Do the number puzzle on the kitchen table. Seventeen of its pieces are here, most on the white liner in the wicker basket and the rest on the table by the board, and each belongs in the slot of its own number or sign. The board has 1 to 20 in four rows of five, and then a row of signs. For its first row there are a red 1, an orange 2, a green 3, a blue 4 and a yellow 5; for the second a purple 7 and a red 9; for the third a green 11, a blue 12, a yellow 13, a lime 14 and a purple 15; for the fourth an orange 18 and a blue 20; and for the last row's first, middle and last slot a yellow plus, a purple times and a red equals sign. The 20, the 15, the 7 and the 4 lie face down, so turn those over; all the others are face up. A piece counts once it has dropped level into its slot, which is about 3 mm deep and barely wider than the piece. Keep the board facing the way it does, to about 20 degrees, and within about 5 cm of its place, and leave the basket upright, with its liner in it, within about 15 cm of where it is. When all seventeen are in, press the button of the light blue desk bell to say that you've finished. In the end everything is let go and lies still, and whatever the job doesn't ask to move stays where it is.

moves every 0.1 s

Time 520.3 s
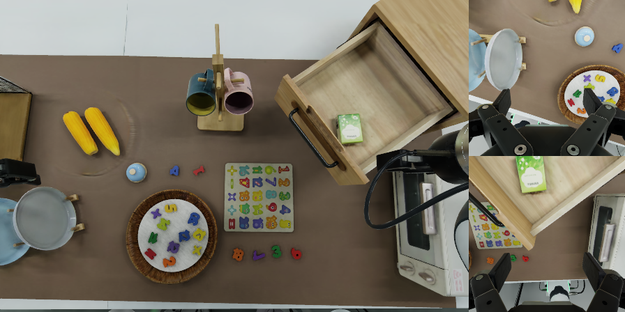C581 R582621256501600498600499494088e592578141 L393628249499600490594504534087e397580138

R494504495500499499460
R488508491499498499460
R475516480498494496462
R465523470497492494479
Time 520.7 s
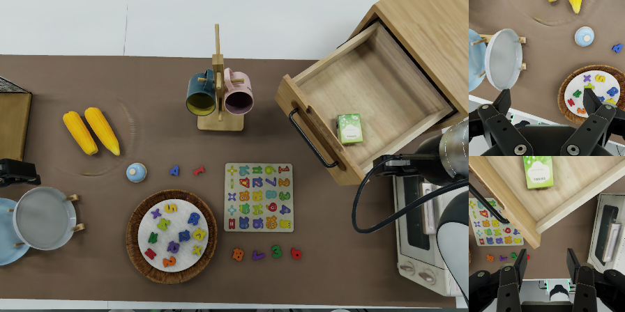C581 R577624254502600496600498498050e591578141 L393628249499600490594504534087e397580138

R455531458495487491495
R449536450494483488500
R448542446491478486500
R449546446489476484500
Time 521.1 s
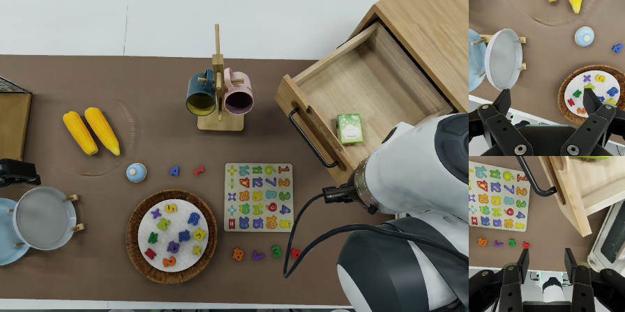C581 R558636241513598488598489518048e588577138 L393628249499600490594504534087e397580138

R453549447485473484500
R456551449482471483500
R458553453479470484500
R457554457477470484500
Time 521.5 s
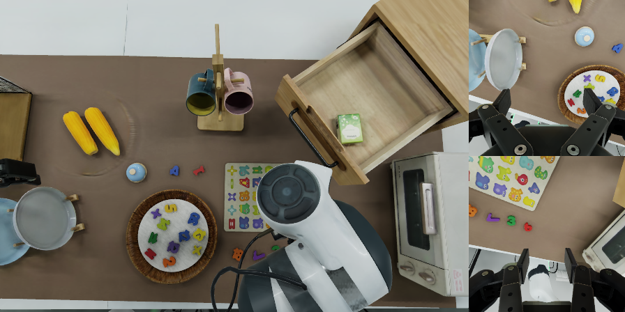C581 R541652225533592478586481548048e581579141 L393628249499600490594504534087e397580138

R457554459475471485500
R455553461473472486500
R455548465473475488500
R454544469474477489500
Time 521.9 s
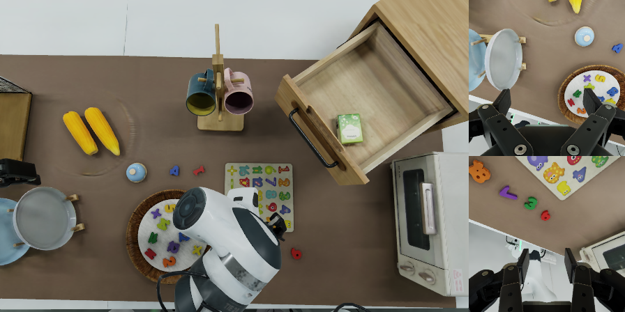C581 R526670210552579467566488574048e570585152 L393628249499600490594504534087e397580138

R457539474477481491500
R458536477479484493500
R462531481482488494500
R465527483485490495500
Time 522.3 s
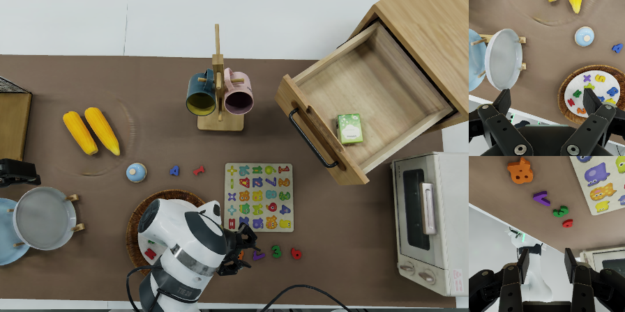C581 R514683200562568461552501585048e559595162 L393628249499600490594504534087e397580138

R470522486488493496500
R473519488490494497500
R477514491492496498500
R480510492494497499500
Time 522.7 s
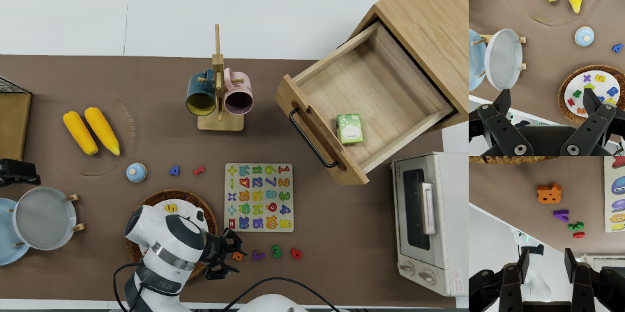C581 R507691195566563459548507588048e552603166 L393628249499600490594504534087e397580138

R485505495495498499500
R489501497496499499500
R493497499497499499500
R495495501
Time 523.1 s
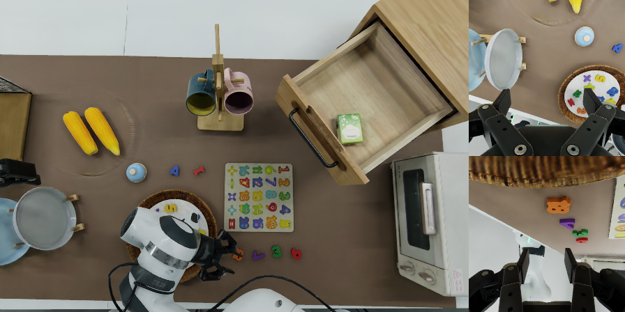C581 R503694194567561458546510588048e548606168 L393628249499600490594504534087e397580138

R497494501
R498494501
R498494501
R499494501
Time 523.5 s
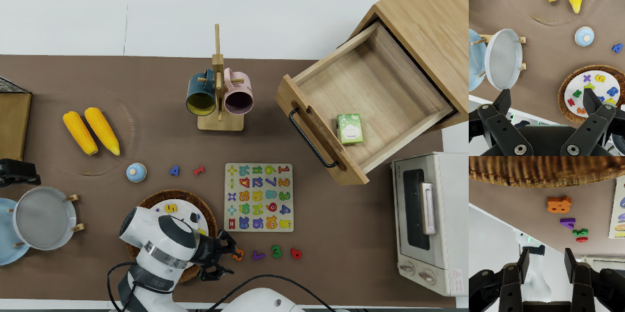C581 R503693194568561458546510588048e548607168 L393628249499600490594504534087e397580138

R498496501
R499498501
hold
hold
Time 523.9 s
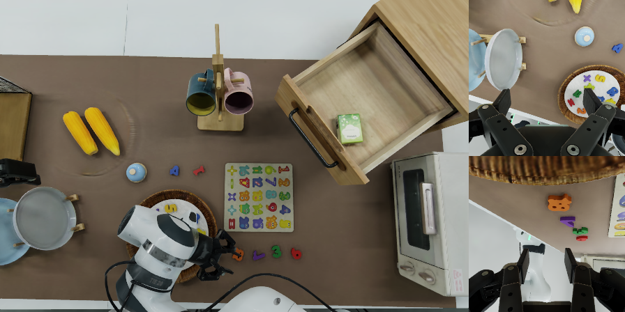C581 R502692194568560458546511588048e548608168 L393628249499600490594504534087e397580138

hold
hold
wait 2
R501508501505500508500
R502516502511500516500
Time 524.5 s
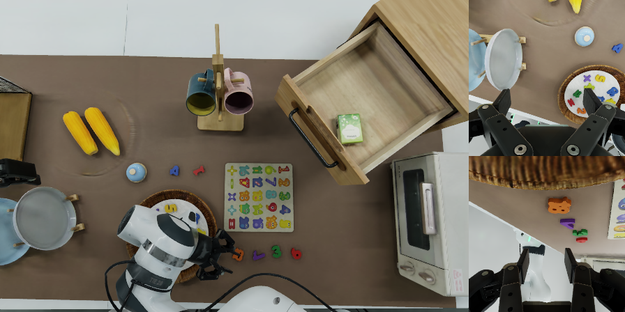C581 R501694195566563459545511588048e549606167 L393628249499600490594504534087e397580138

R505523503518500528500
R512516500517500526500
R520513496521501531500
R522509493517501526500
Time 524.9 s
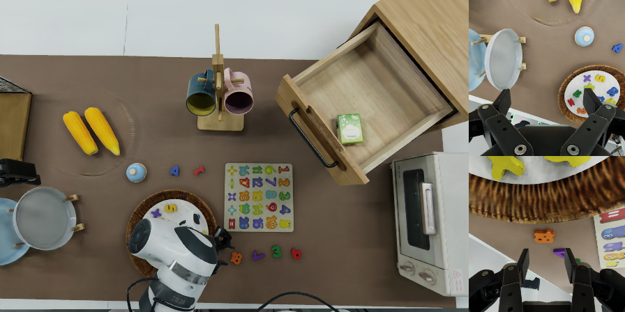C581 R497701198546584472542507590048e558595160 L393628249499600490594504534087e397580138

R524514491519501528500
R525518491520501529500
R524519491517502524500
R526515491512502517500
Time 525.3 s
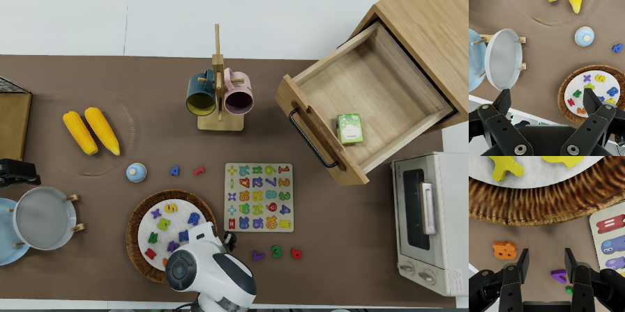C581 R499706198523597487541502591048e569584147 L393628249499600490594504534087e397580138

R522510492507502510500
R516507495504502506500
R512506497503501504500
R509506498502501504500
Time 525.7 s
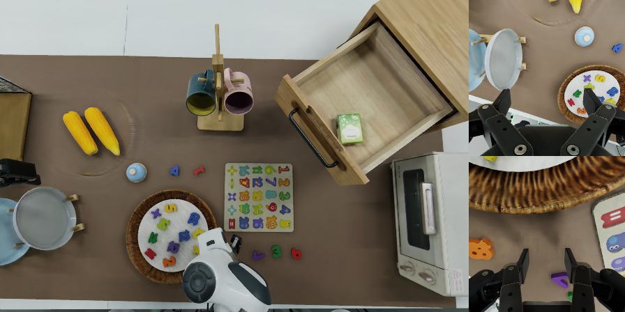C581 R501709197519598491541500591048e572581143 L393628249499600490594504534087e397580138

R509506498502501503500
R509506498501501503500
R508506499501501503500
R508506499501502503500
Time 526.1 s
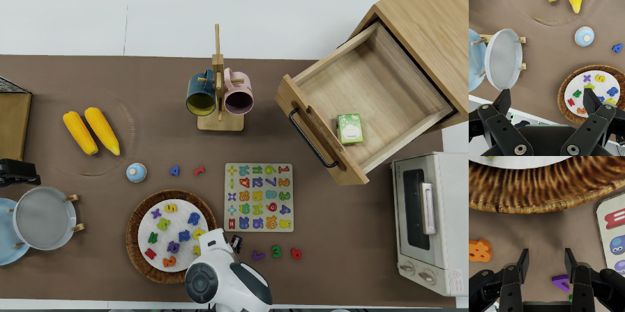C581 R502710196518598492541500591048e572581143 L393628249499600490594504534087e397580138

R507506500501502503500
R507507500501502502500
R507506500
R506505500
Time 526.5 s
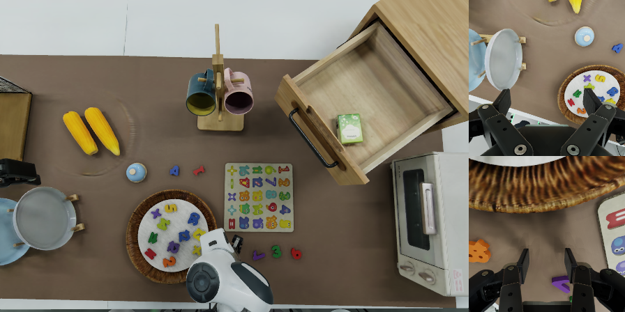C581 R502711196518598491541500591048e572581143 L393628249499600490594504534087e397580138

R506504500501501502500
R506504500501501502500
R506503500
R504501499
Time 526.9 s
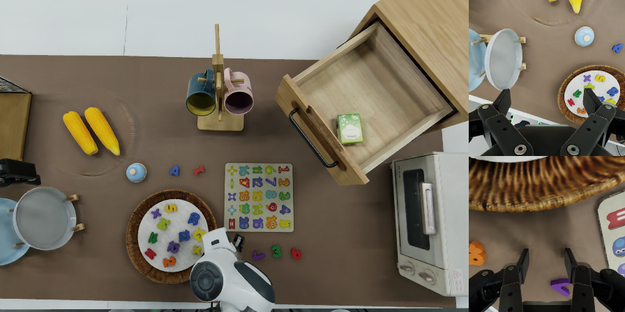C581 R503713197517598492542500591048e572581143 L393628249499600490594504534087e397580138

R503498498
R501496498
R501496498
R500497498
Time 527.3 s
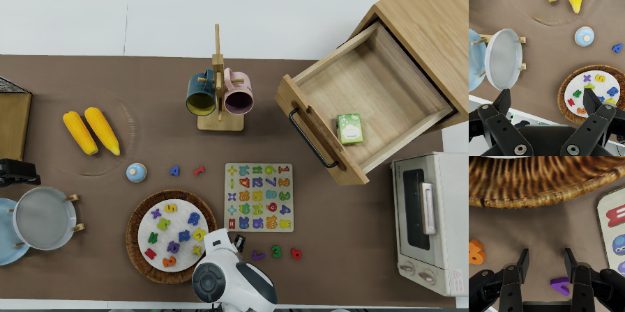C581 R503712197516598492542500591048e573581142 L393628249499600490594504534087e397580138

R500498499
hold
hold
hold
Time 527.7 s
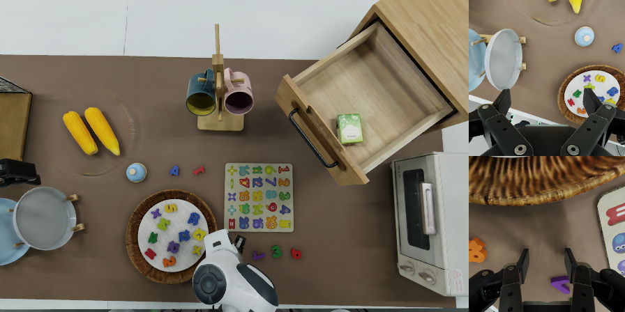C581 R503712196516598492542500591048e573581142 L393628249499600490594504534087e397580138

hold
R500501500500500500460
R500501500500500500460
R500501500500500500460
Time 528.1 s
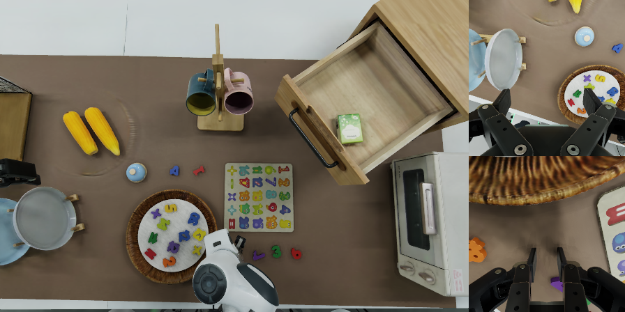C581 R504712196516598492542500591021e573581142 L393628249499600490594504534087e397580138

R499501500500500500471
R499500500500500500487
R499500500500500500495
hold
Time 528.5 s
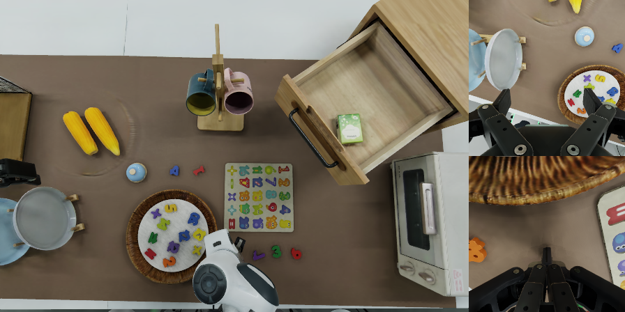C581 R504712196516598492542500591000e573581141 L393628249499600490594504534087e397580138

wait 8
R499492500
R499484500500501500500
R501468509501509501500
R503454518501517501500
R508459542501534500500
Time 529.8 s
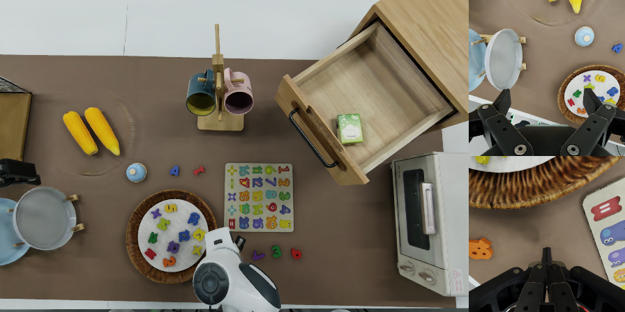C581 R503705200513599492551500586000e575580140 L393628249499600490594504534087e397580138

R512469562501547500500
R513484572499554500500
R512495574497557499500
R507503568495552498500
